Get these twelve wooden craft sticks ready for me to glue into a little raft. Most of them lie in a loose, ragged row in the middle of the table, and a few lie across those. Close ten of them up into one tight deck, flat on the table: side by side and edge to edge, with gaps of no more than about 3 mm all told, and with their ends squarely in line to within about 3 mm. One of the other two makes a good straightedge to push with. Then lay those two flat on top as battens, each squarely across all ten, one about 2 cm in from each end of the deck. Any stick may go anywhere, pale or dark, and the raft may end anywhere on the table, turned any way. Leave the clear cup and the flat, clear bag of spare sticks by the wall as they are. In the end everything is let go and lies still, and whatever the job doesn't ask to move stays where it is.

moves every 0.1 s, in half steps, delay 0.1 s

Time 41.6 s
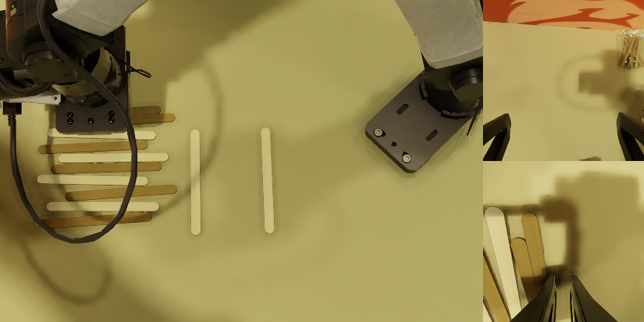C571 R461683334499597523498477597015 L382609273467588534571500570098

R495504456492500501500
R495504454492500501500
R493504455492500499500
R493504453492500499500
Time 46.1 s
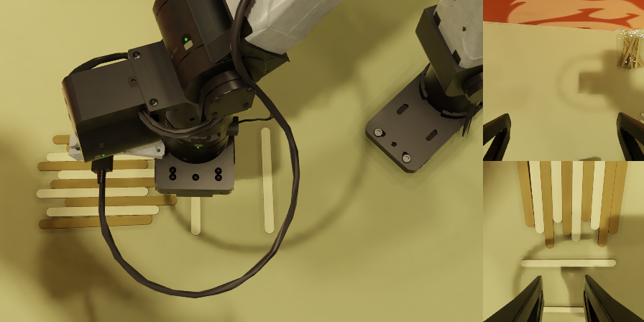C571 R483673310488599495498504600037 L382609273467588534571500570098

R536498496500498476500
R529496493499496478500
R527496492499496478500
R517512493501496478500
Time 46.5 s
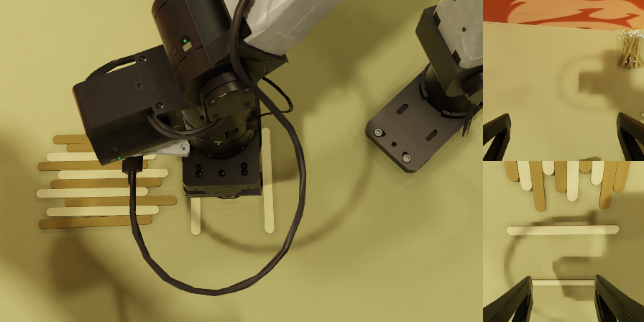C571 R493674312504600497498503600055 L382609273467588534571500570098

R509528495505498477500
R504532497505498481500
R502528498506498485500
R487516496503498491500
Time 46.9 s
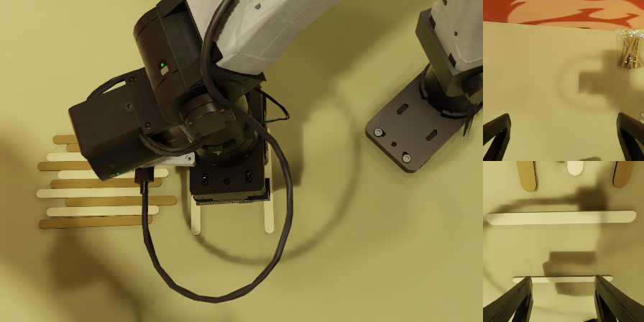C571 R497678312516599499498501600055 L382609273467588534571500570098

R477512495
R469508495
R467506497
R471506498
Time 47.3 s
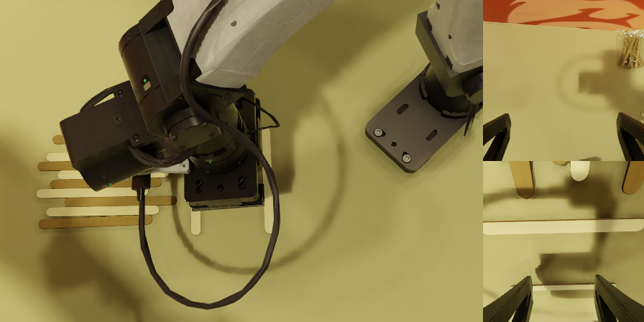C571 R496680311519598500498500600055 L382609273467588534571500570098

R471506498
R470506501
R468506501
R472506502
